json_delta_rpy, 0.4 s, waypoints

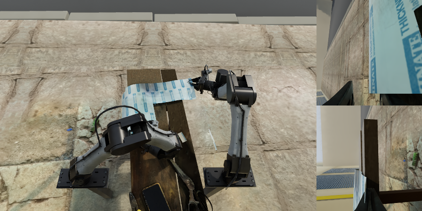R 521 -186 5, 36 93 -12, 1 -13 -99, 1. L 191 110 37, 62 70 -36, 2 -47 -88, 29. Camera -180 -7 873, 53 0 -85, -1 -100 0

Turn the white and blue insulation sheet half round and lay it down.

{"right": {"position": {"x": 1.8, "y": -0.3, "z": 0.7}, "rotation": {"roll": -0.1, "pitch": -0.5, "yaw": 0.0}, "grip": 0.40}, "left": {"position": {"x": -47.1, "y": -5.0, "z": 16.5}, "rotation": {"roll": -6.9, "pitch": 7.5, "yaw": -0.7}}}
